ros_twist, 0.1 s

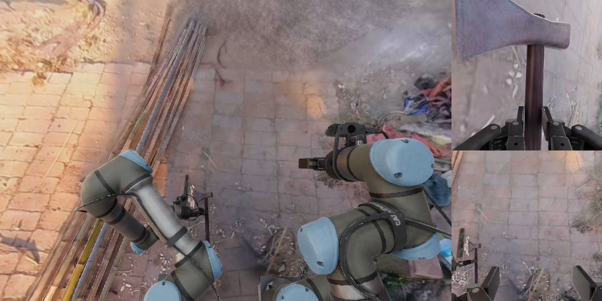R 367 -259 782, 46 1 -89, -2 -100 -2, 87. L 403 147 79, 18 -77 -61, 4 -61 79, 25. Camera 66 9 1353, 52 2 -86, 2 -100 -1

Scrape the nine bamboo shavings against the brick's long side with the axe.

right_twist: {linear: {x: 0.000, y: 0.000, z: 0.000}, angular: {x: 0.00, y: 0.00, z: 0.00}}
right_gripper: {position: 0.087}
left_twist: {linear: {x: -0.081, y: -0.212, z: 0.011}, angular: {x: 0.51, y: -0.08, z: -0.05}}
left_gripper: {position: 0.000}
